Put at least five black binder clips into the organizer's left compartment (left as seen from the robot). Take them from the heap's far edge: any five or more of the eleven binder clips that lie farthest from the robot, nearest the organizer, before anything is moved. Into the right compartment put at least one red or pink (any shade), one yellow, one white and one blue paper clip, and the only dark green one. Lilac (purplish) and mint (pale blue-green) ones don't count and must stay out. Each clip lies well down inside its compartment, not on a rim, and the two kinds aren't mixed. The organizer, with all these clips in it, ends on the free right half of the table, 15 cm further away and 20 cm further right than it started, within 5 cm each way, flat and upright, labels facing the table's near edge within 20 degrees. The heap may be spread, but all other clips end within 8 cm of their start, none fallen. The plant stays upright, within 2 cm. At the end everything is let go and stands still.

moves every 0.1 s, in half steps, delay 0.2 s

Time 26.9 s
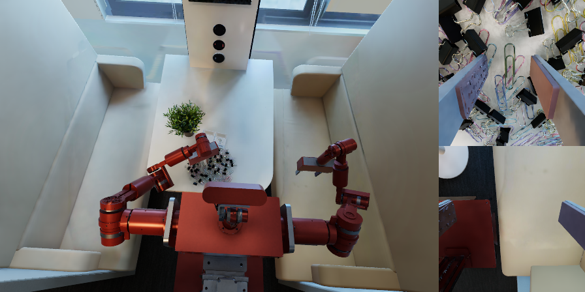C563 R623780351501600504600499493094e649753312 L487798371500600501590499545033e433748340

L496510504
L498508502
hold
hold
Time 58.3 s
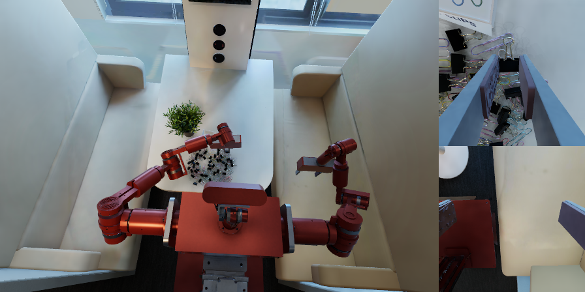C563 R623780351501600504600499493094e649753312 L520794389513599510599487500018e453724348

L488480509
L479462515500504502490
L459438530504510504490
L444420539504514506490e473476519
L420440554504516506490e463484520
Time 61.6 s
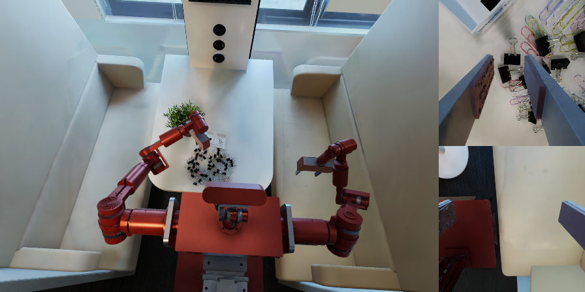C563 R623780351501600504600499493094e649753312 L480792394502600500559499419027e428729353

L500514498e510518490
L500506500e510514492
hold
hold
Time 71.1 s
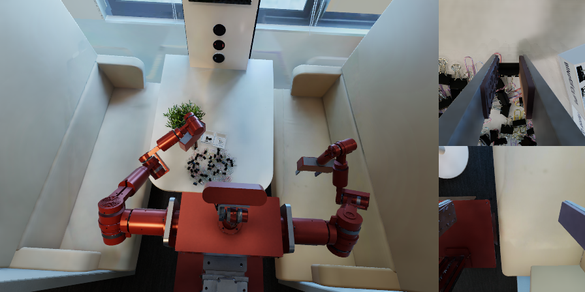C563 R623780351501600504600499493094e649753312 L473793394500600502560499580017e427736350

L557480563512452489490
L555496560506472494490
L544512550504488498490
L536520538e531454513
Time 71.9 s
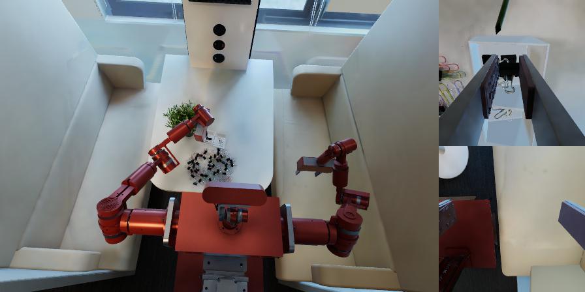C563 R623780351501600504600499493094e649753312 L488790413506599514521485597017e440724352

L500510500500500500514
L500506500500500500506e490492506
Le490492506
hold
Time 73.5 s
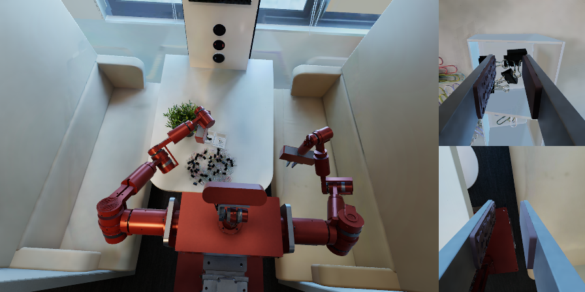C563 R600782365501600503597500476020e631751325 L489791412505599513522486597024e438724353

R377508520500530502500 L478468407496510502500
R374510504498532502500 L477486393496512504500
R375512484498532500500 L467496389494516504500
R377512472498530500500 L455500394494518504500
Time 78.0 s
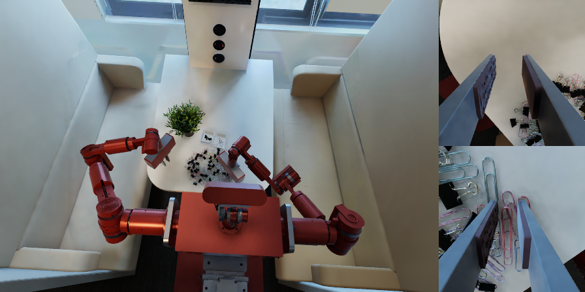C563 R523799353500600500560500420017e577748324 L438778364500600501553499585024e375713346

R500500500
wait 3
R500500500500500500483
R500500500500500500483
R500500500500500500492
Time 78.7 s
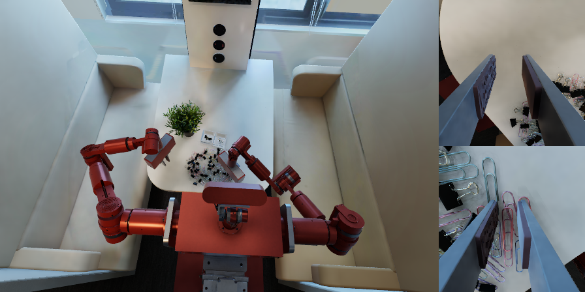C563 R523799353500600500560500420013e577748324 L438778364500600501553499585024e375713346

R500500500500500500492
R500500500500500500492
R500496500
R500490500
R500480500
R500474500
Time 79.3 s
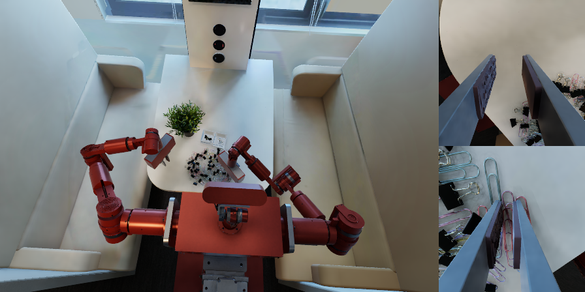C563 R523799353500600500560500420009e577748324 L438778364500600501553499585024e375713346

R500474500
R500476500
R498486500
R498496500
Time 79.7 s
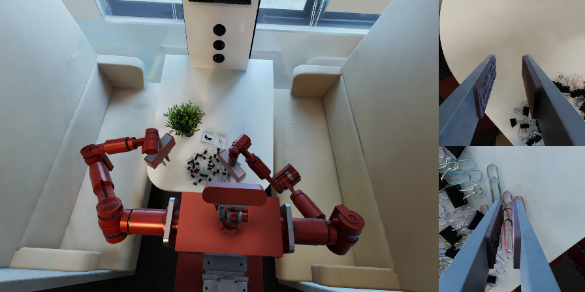C563 R524795353501600500560499420009e577747325 L438778364500600501553499585024e375713346

hold
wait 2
R495482516504488500492
R491466532510476498492
R486446555520448495492
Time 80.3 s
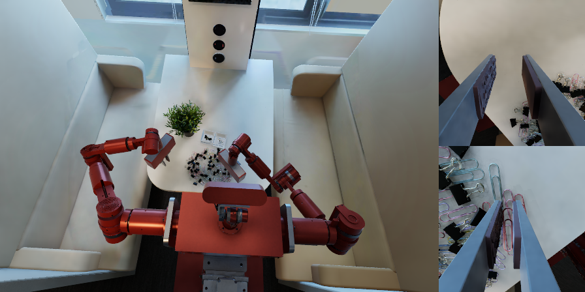C563 R523793353500600500562500421009e577745326 L438778364500600501553499585024e375713346

R481432571528426493492
R480440579532420493492
R480454579532416493492
R480472583532416491492e521492515
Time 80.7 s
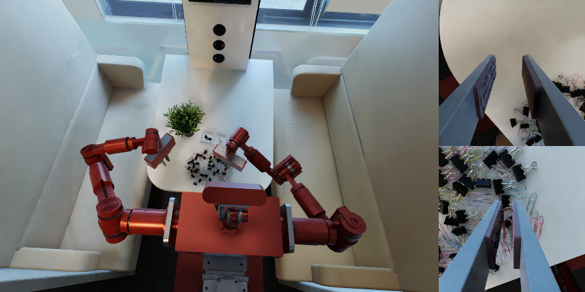C563 R520781365500599516589507455009e576736333 L438778364500600501553499585024e375713346

R478484585532418493492e529504511
R478494587532418493492
R478500591532416493492
R476502595528424493492
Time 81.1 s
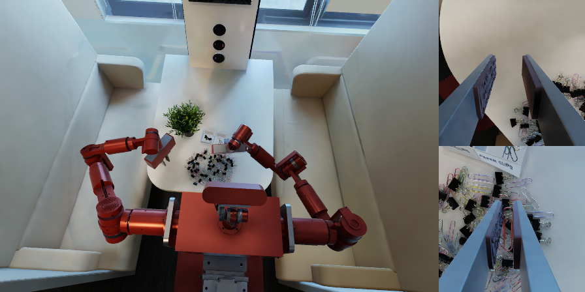C563 R515776380491594534599505511009e580733336 L438778364500600501553499585024e375713346

R476504597524434495492e514504501
R479516575514462499492
R486530555506488500492
R493542528
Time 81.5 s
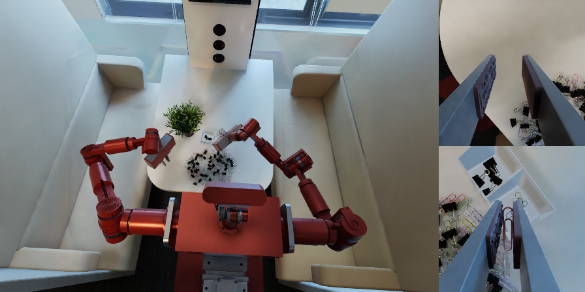C563 R509777402471585543575491566009e587734339 L438778364500600501553499585024e375713346

R496546508
R498542500e487530477
R500534498e487528477
R498524496
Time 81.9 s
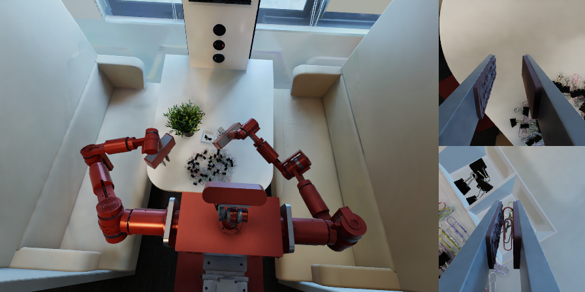C563 R508785408470585544572490568009e585736337 L438778364500600501553499585024e375713346

R498514500
R500508500500498500514
R500504500500498500509
hold
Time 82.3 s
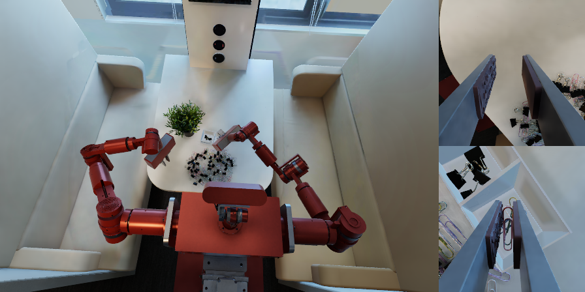C563 R508789408470585544572490568012e584739334 L438778364500600501553499585024e375713346

Re494506492
Re494506492
hold
hold
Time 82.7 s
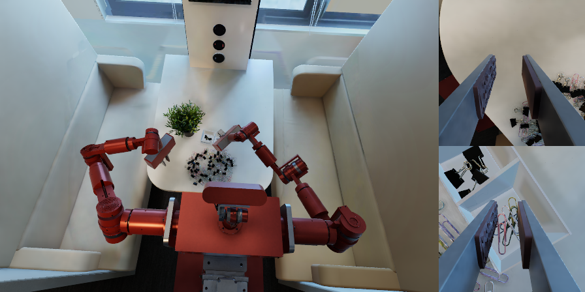C563 R508790408470585544572490569018e583739334 L438778364500600501553499585024e375713346

hold
hold
hold
hold
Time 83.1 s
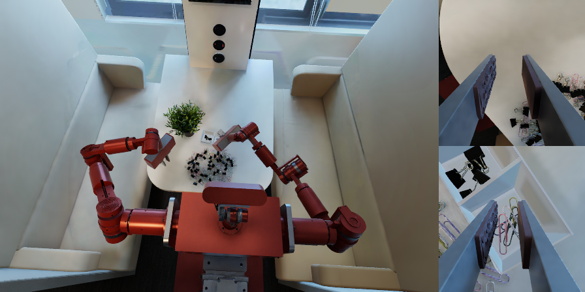C563 R508790408470585544572490569018e583740334 L438778364500600501553499585024e375713346

R506482496502508502500
R510464492502514502500
R520470489508544510509
R529484487517574515508
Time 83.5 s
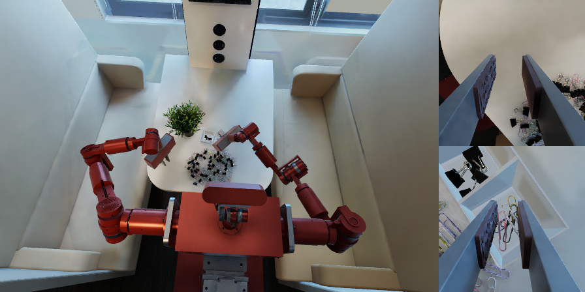C563 R509789407471585545573490567018e584740333 L438778364500600501553499585024e375713346

R531500481519580515500
R527506483517580515500
R525510485512560509500
R519506485510540506500
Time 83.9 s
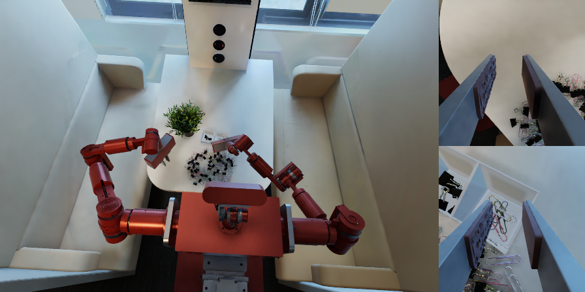C563 R515785405492576565598496518026e580746327 L438778364500600501553499585024e375713346

R512504491504520504500
hold
hold
hold
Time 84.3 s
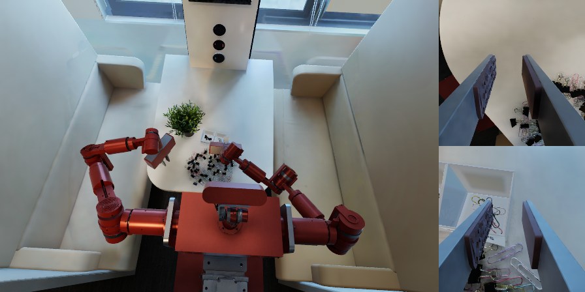C563 R518786402506572569600500492026e575746324 L438778364500600501553499585024e375713346

hold
R498506502500502500500
R496514504500504500500
R498516506
R500514508
R502516508
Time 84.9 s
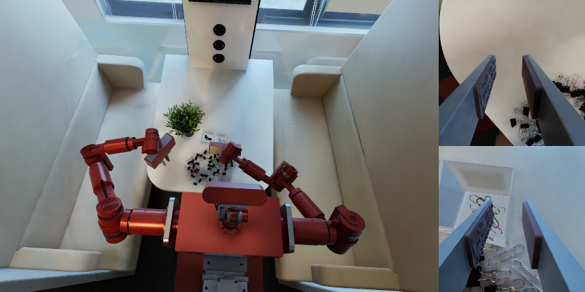C563 R518788403507572569600500491026e575744326 L438778364500600501553499585024e375713346

R502516508
R500512506
R502510506
R502512506
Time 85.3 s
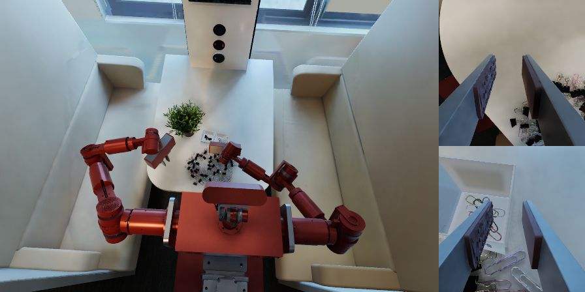C563 R518791404507572569600499491026e575744327 L438778364500600501553499585024e375713346

R500512506
R500510506
R500510504
R500508504
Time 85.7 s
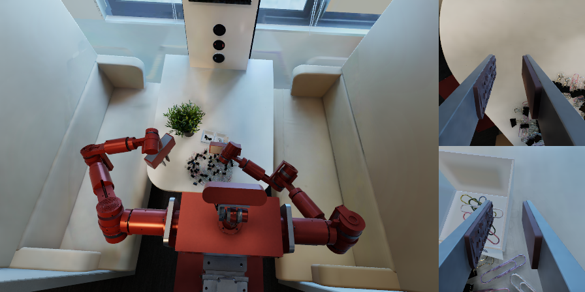C563 R518793406507572569600499491026e575744327 L438778364500600501553499585024e375713346

R502504502
R502502500500500500482
R500502500500500500482
R500502500500500500486
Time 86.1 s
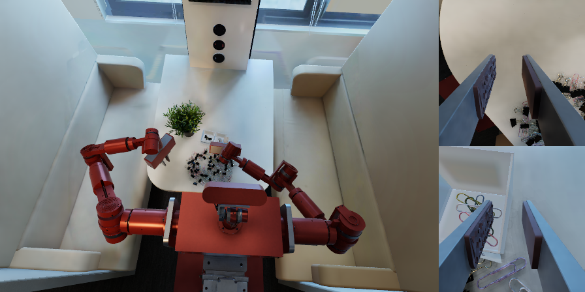C563 R518795406507572569600499491020e575744327 L438778364500600501553499585024e375713346

R500500500500500500492
hold
hold
hold
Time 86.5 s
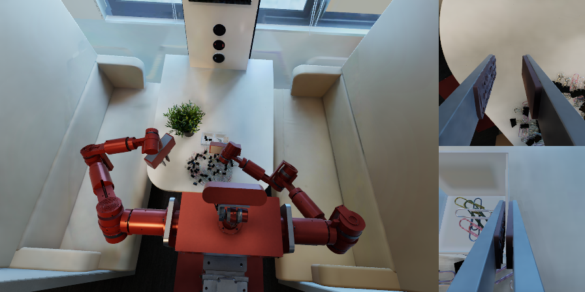C563 R518795406507572569600500490002e575744327 L438778364500600501553499585024e375713346

R500494500
R500486500
R500484500
R500482502
R500486500
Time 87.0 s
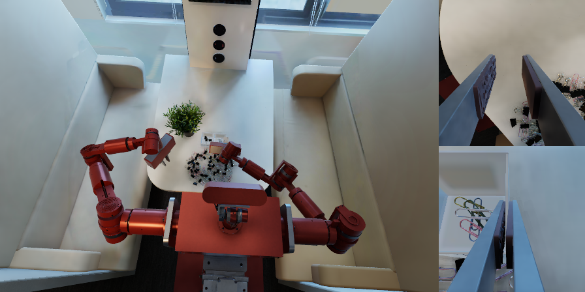C563 R518793406507572569600499491002e575744327 L438778364500600501553499585024e375713346

R500494500
hold
hold
hold
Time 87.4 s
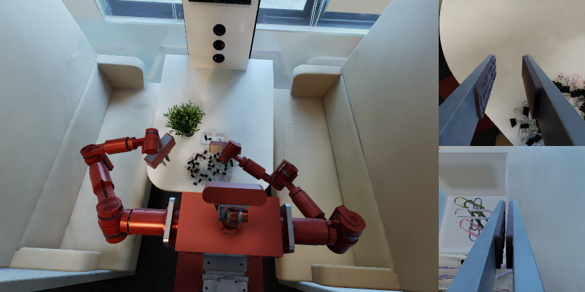C563 R518791406507572569600499491002e575743327 L438778364500600501553499585024e375713346

R512498509
R525496519
R544494532
R556494541e536518502
R568494549e542520502
R572498551500498500499
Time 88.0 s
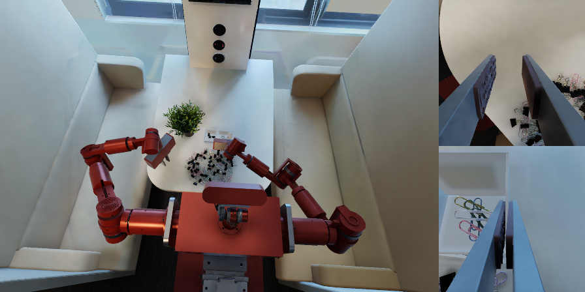C563 R525790411507572569600499491002e581744330 L438778364500600501553499585024e375713346

R572498553
R575498555
R575498555500498502499
R572498553e540506504
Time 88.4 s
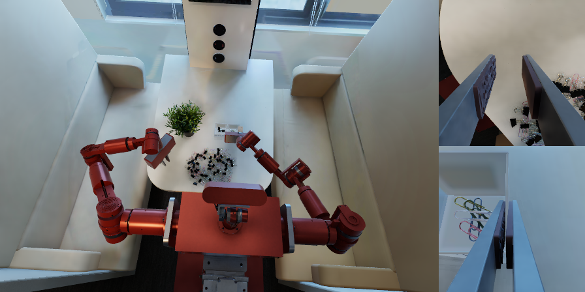C563 R538790420506572569600498493002e589746331 L438778364500600501553499585024e375713346

R574502553e532506501
R572504553500500500499
R570508551
R566510549500498500499
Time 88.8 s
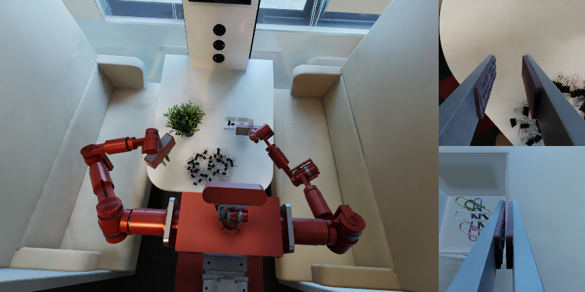C563 R552789432504572569600500494002e598746333 L438778364500600501553499585024e375713346

R556512539
R546512534e506502498
R531510523e496506494
R519508513
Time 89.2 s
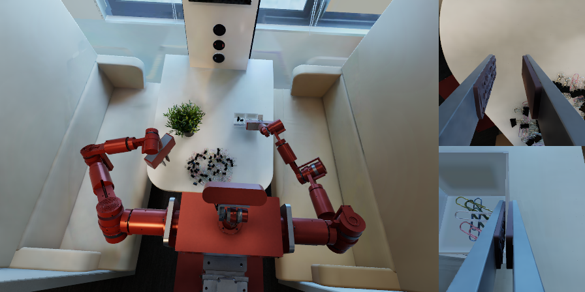C563 R568792442504572569600499495002e605744335 L438778364500600501553499585024e375713346

R508504508
hold
hold
hold
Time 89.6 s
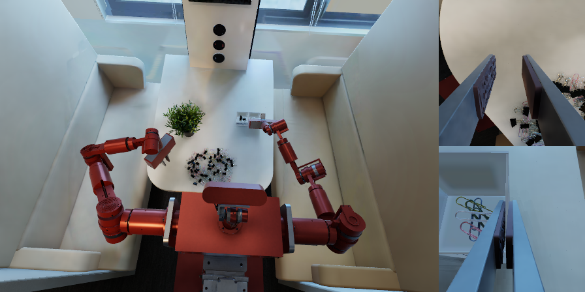C563 R571793445504573569600499495002e605745335 L438778364500600501553499585024e375713346

hold
R500502500
R500504500
R500504500
R500506500
R500506500e490510490
R500506500e488512491
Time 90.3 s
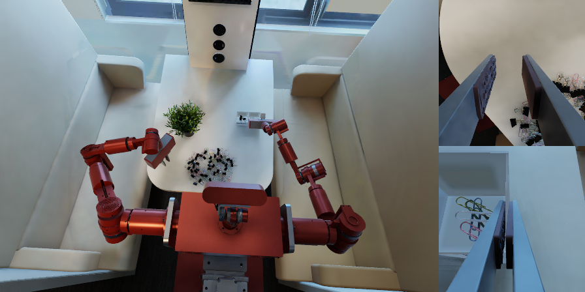C563 R571793445504572569600499495002e604745335 L438778364500600501553499585024e375713346

R498506498
R498504498
R500506500
R500506500
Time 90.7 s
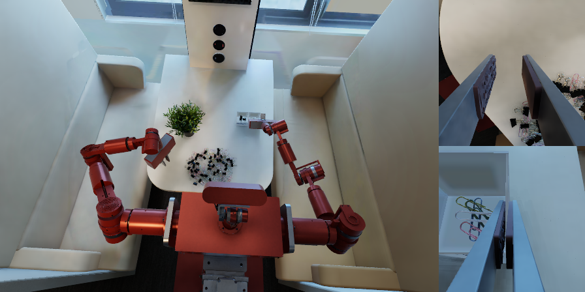C563 R571794445504572569600499495002e603746334 L438778364500600501553499585024e375713346

R500506500
R500500500
R500500500
hold
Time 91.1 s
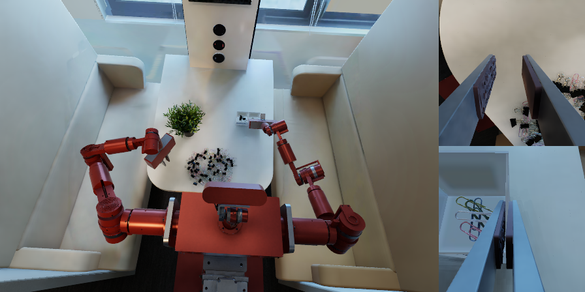C563 R571795446504572569600500495002e603746334 L438778364500600501553499585024e375713346

hold
hold
R500500500500500500525
R500500500500500500525
R500500500500500500513
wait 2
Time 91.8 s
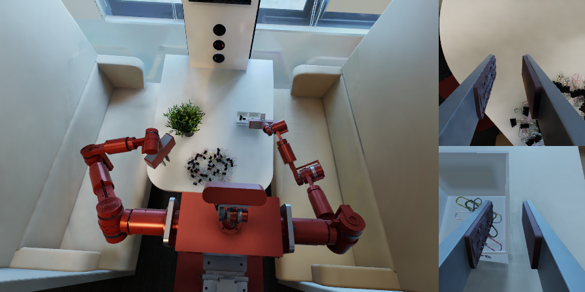C563 R571795446504572569600500495026e603746334 L438778364500600501553499585024e375713346

hold
R500482490
R499466482
R506448462
R513430443
R523438431
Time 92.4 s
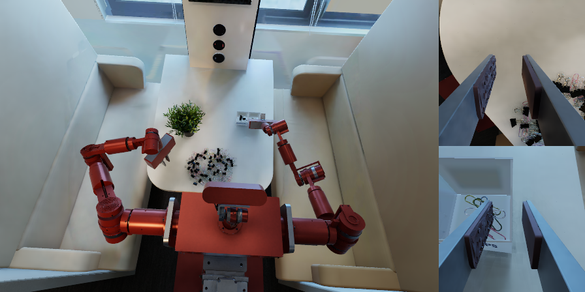C563 R570790442504572569600500495026e604747333 L438778364500600501553499585024e375713346

R529446429e521532471
R525460441e511526473
R518470455
R513482469
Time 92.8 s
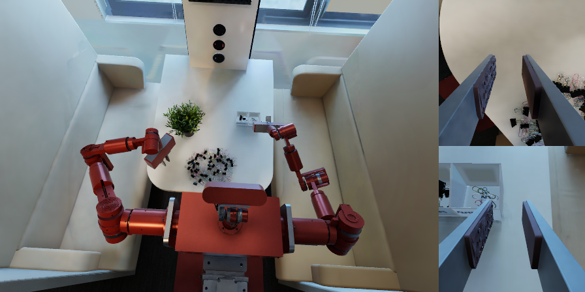C563 R574777429503572569600500495026e609752329 L438778364500600501553499585024e375713346

R509488480
R506494490
hold
hold
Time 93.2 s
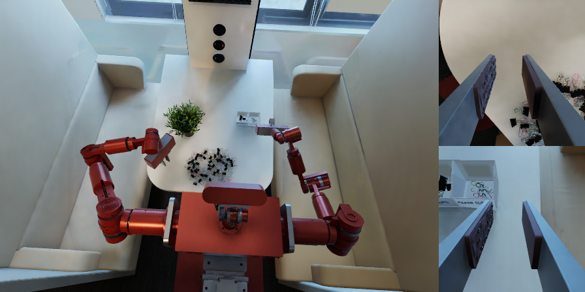C563 R577773423504572569600499495026e611754327 L438778364500600501553499585024e375713346

hold
hold
hold
hold
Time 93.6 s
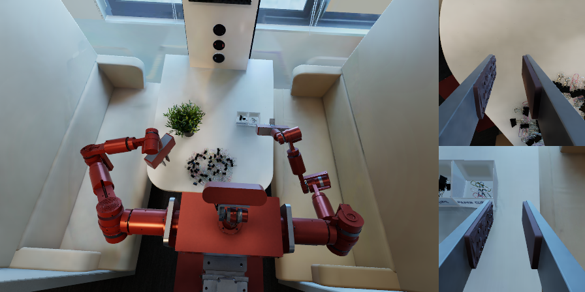C563 R577773422504572569600499495026e611754327 L438778364500600501553499585024e375713346

hold
hold
hold
hold
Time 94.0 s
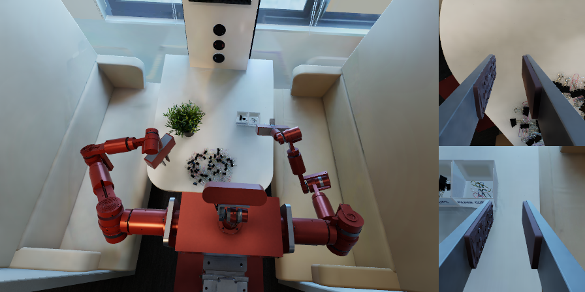C563 R577773422504572569600499495026e611754327 L438778364500600501553499585024e375713346

hold
hold
hold
hold
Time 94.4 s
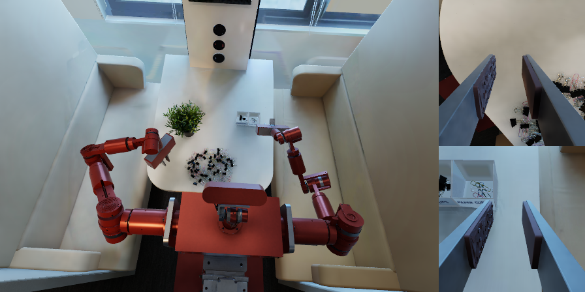C563 R577773422504572569600499495026e611754327 L438778364500600501553499585024e375713346

done
